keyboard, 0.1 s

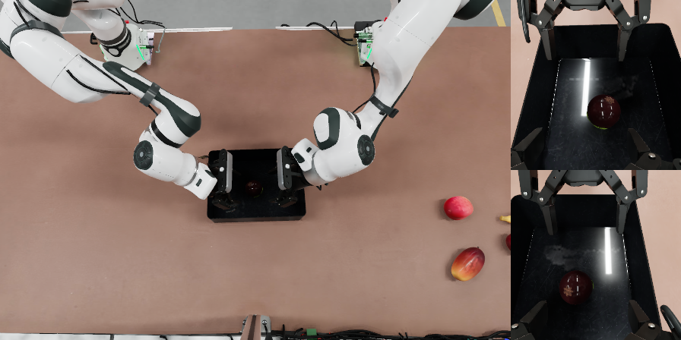R -71 940 263, 59 81 -2, 2 -4 -100, 89. L 30 941 269, -60 80 -3, -2 2 100, 89. Camera 1064, -2 94 33, 100 2 0

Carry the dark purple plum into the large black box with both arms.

R> a6 r12 L> d6 r12
